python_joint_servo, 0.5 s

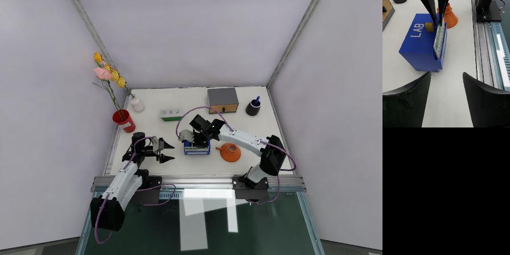R joints 54 91 74 -50 -16 -34, 177 -12 137, 0 46 -89, -100 -3 -2, 11. L joints -7 40 17 -18 71 40, 141 134 139, 12 -97 -20, -99 -12 -2, 59. Camera -170 0 962, 50 3 -87, 0 -100 -3
right.servo_j([0.950, 1.582, 1.288, -0.878, -0.272, -0.597])
right.gripper.move(0.011)
left.servo_j([-0.128, 0.692, 0.289, -0.309, 1.246, 0.706])
left.gripper.move(0.059)

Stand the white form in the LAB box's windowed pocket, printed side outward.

right.servo_j([0.930, 1.579, 1.480, -1.120, -0.276, -0.614])
right.gripper.move(0.021)
left.gripper.move(0.060)
